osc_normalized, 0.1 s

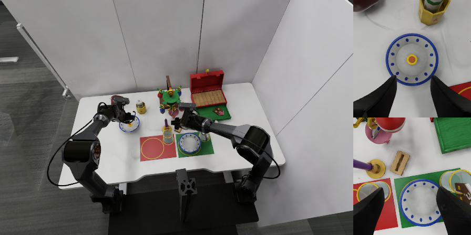R 310 -58 157, 45 -2 -90, -11 -99 -3, 70. L 389 264 123, 37 -5 -93, -20 -98 -3, 45. Camera -181 10 975, 55 -2 -84, -7 -100 -1

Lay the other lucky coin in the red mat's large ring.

[-0.012, -0.103, 0.048, 0.017, -0.018, 0.031, -0.42, 0.031, 0.000, -0.078, 0.003, 0.037, -0.007, 0.11]
